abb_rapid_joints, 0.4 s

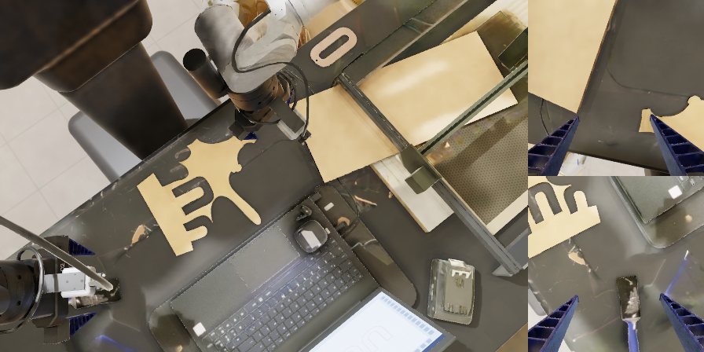R joints -20 -95 41 -128 -76 43 -101, 276 -287 114, 22 30 -93, 82 -57 0, 103. L joints 113 164 89 -131 45 83 -15, 247 177 57, 22 14 -97, 7 -99 -12, 92. Camera 452 -25 863, -15 14 -98, 66 75 0
T_ROB_R: MoveAbsJ [-19.6,-95.1,41.0,-128.2,-75.9,43.0,-100.8], vmax, fine, tool0;
T_ROB_R: g_MoveTo 103.4;
T_ROB_L: MoveAbsJ [112.9,164.2,88.9,-131.4,45.0,82.9,-14.9], vmax, fine, tool0;
T_ROB_L: g_MoveTo 92.0;

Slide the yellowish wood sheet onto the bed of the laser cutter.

T_ROB_L: MoveAbsJ [116.9,164.0,93.3,-127.6,46.4,88.3,-53.4], vmax, fine, tool0;
T_ROB_L: g_MoveTo 93.6;
